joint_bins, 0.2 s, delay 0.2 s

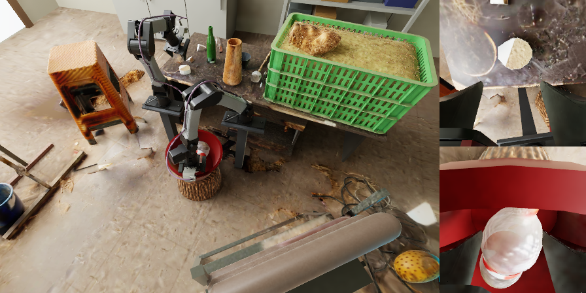R joints 140 136 60 -11 -7 -55, -242 -16 289, -12 -6 -99, -26 96 -2, 86. L joints 6 75 56 -41 9 15, 291 244 574, 49 -10 -86, -19 -98 1, 86. Camera -767 -314 1318, 55 16 -82, 27 -96 -1

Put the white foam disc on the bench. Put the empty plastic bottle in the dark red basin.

128 107 128 106 129 128 255 128 128 128 128 128 128 254
